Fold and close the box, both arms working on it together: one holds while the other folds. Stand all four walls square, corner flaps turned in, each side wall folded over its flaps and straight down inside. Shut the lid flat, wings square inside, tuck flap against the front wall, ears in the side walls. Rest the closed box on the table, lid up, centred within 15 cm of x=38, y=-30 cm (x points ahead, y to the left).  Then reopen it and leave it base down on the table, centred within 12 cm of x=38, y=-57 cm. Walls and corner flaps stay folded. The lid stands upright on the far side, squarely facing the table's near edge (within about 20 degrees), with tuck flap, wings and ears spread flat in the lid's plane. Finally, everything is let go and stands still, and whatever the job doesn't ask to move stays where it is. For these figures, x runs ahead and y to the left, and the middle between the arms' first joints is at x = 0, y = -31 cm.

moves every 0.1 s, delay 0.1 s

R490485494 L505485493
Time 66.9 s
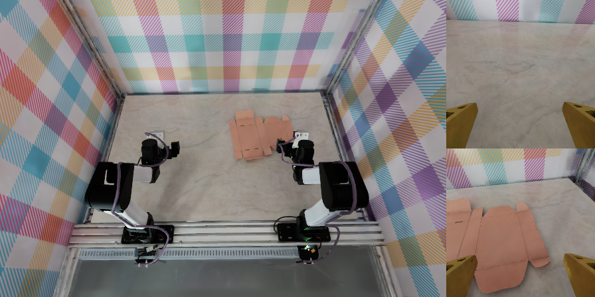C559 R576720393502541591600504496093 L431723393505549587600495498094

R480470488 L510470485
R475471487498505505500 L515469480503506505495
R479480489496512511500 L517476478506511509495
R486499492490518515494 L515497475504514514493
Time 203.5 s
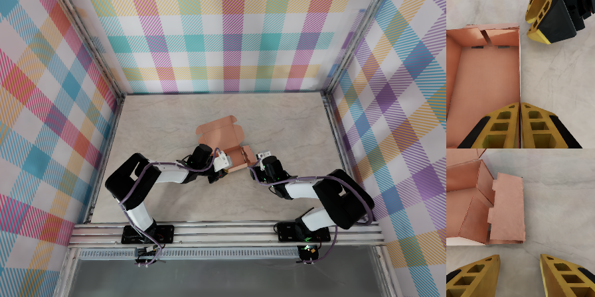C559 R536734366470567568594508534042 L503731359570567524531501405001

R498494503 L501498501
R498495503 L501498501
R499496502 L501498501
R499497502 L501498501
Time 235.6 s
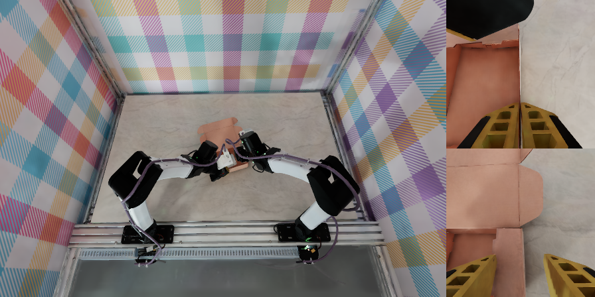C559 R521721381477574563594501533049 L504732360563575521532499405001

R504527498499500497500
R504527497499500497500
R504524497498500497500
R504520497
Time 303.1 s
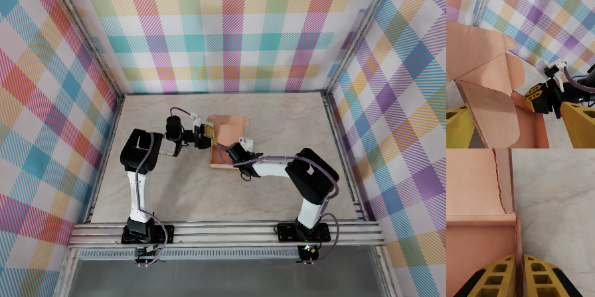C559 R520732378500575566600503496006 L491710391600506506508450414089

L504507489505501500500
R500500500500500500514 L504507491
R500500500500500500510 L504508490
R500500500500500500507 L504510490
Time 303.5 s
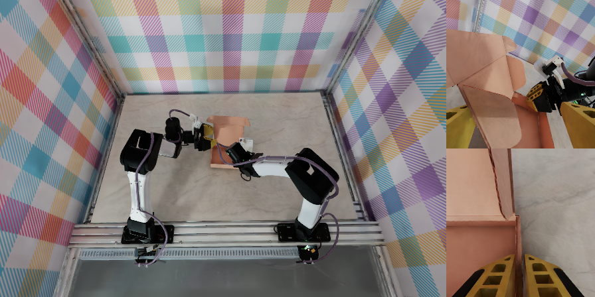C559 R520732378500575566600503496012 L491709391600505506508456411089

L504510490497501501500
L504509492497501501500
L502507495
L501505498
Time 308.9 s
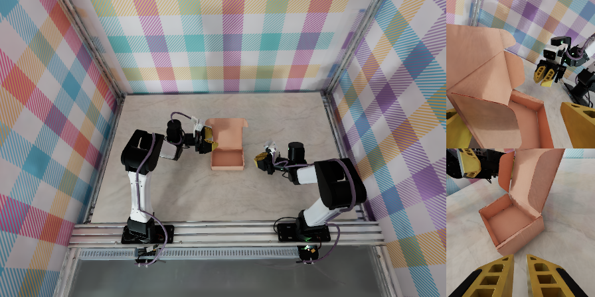C559 R532722370415535538547522585011 L492711389600506505507454411089

R493484499525470510490
R494487496524470510490
R487494493517477508500
R480500490510484506500
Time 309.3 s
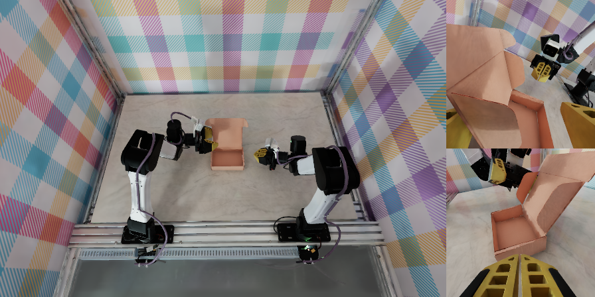C559 R531719373406523524526504597000 L492711389600506505507454411089

R476505489504490505500
R476503492504493504500
R480504494502495504500
R488503496501497503500
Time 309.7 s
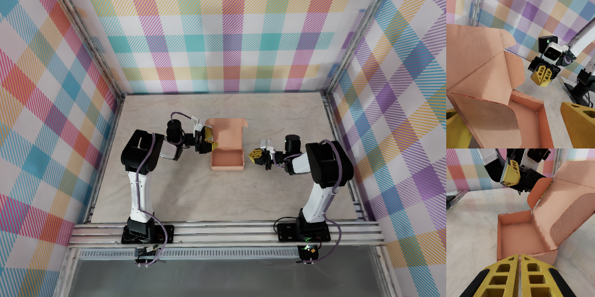C559 R525720371404520518519501598000 L492711389600506505507454411089

R491505498
R491506498
R490508497
R489508497
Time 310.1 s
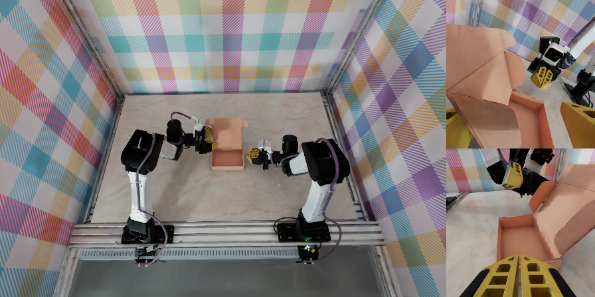C559 R523720371403518517517500598000 L492711389600506505507454411089

R489508498
R491507498
R494507498
R497505498
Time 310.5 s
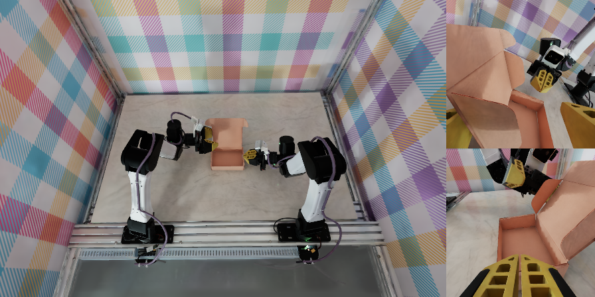C559 R520721371403518517517500599000 L492711389600506505507454411089

R498505498
R498505497
R498505497
R498505497
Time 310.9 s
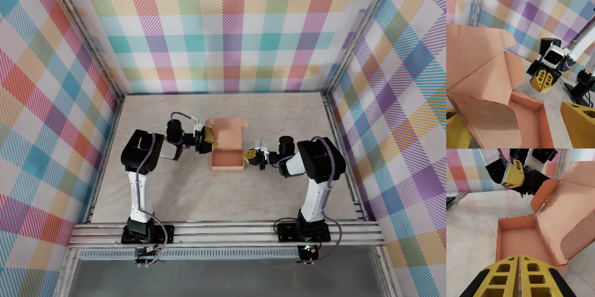C559 R520721372403518517517500598000 L492711389600506505507454411089

R498503497
R499502497
R500501498
hold
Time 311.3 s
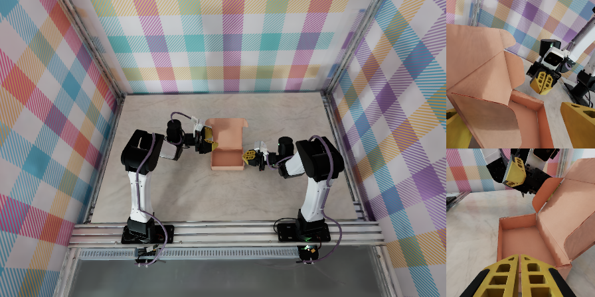C559 R519722371403517516517501599000 L492711389600506505507454411089

hold
hold
R499503500
R498505500
R497507500
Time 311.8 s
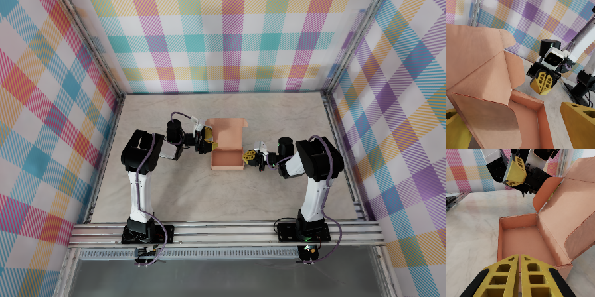C559 R519723371403518516517501599000 L492711389600506505507454411089

R496506501
R497504501
R498503502
R499502502
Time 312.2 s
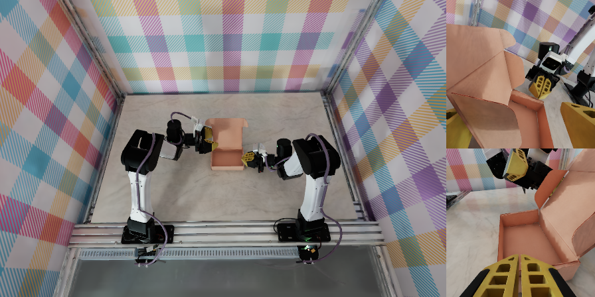C559 R518725370403518516516502599000 L492711389600506505507454411089

R500502502
R499502502
R499503502
R499503502
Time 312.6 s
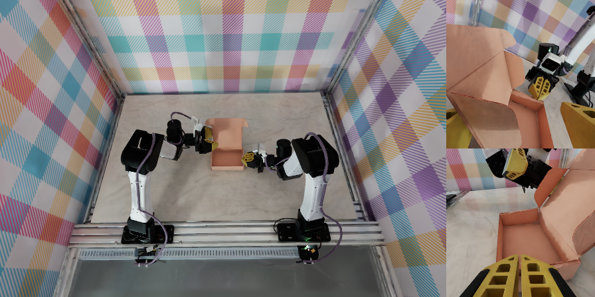C559 R518726370403518516516502599000 L492711389600506505507454411089

R500503502
R500504502
R500506501
R500506501
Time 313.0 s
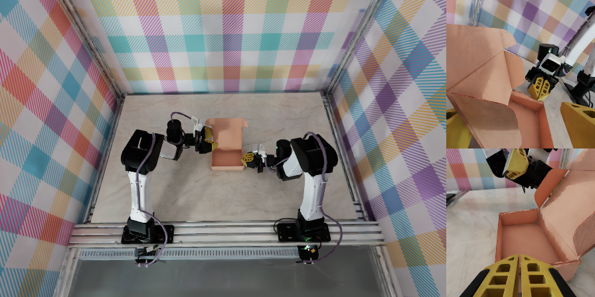C559 R518726371403517516516500599000 L492711389600506505507454411089

R500500500500500500500
hold
hold
hold
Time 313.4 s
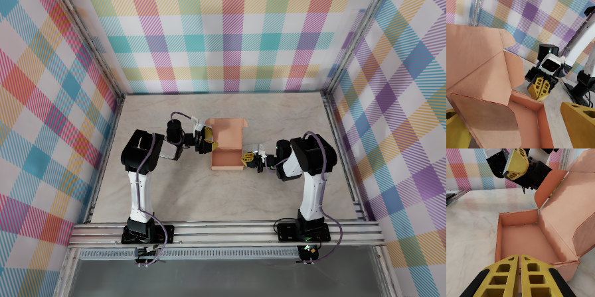C559 R518726371403516516516499599000 L492711389600506505507454411089

L498499496504500499500
L497498491508500499500
R500501500 L495497487512500499500
R500502500 L494497484514500499500
L493495485518502500500
L493493486522504501500
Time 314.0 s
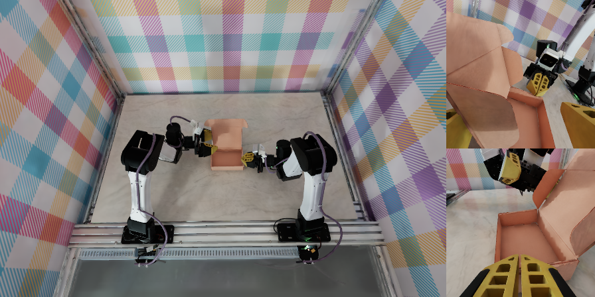C559 R518726371403516516516499599000 L492713385600506505507460409089

L492491485525506502500
L492491482525508502500
L491490481524509503500
L489492481524509503500
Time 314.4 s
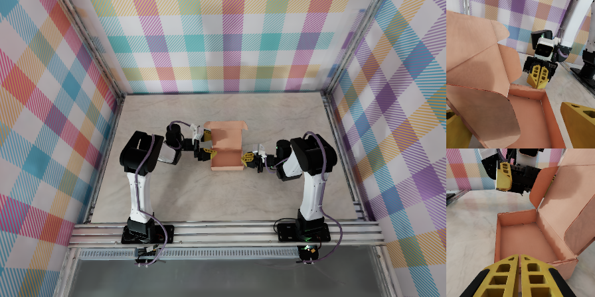C559 R518726371403516516516499599000 L491714382600508502503483402089

L489492478517507503500
L490492477510505502500
L491493477505504501500
L493493482502503500500
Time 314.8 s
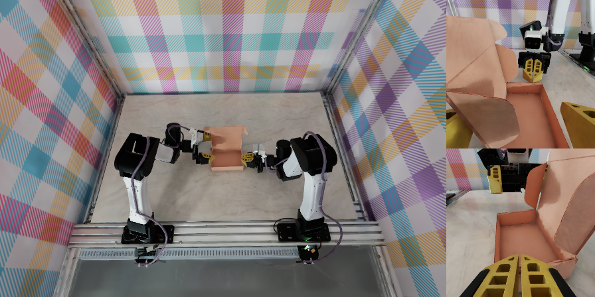C559 R518726371403516516516499599000 L490714378599512499500496400089

L494493485501503501500
L494492485500502502500
L495491484500502503500
L495492483500501504500
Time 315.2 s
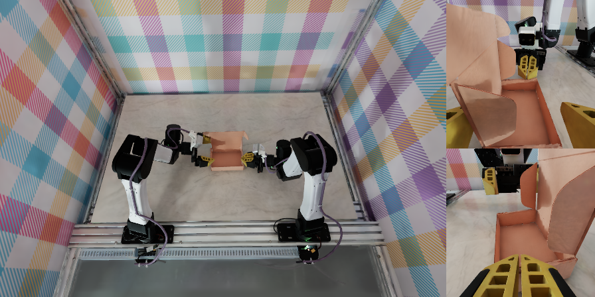C559 R518726371403516516516499599000 L489715375599514498498498400089

L495495483500501505500
L495497486499501504500
L496497488
L497496491
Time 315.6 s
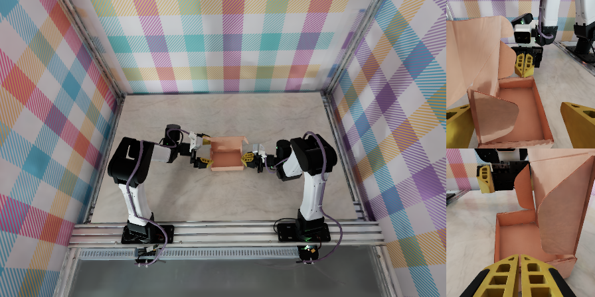C559 R518726371403516516516499599000 L488715373598518498498499400089

L497493492
L498492493
L498491494
L498492494
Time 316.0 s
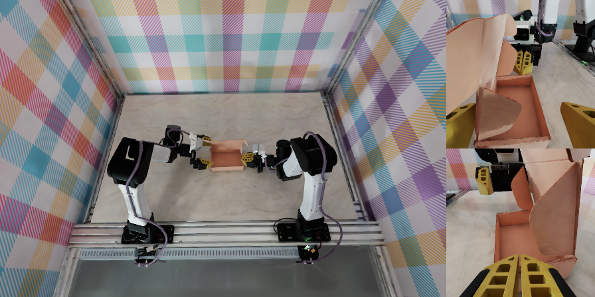C559 R518726371403516516516499599000 L488715372598519498498498400089

L498495496
L499498497
L499500498
L500499498
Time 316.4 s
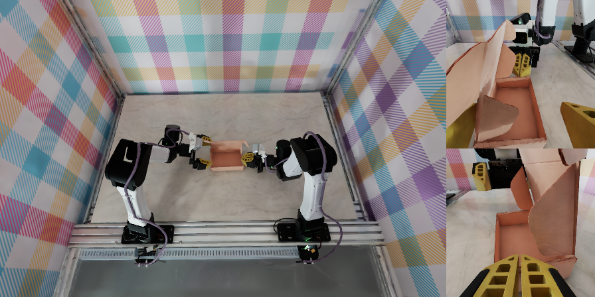C559 R518726371403516516516499599000 L488714371598519498498498400089

hold
hold
hold
hold
hold
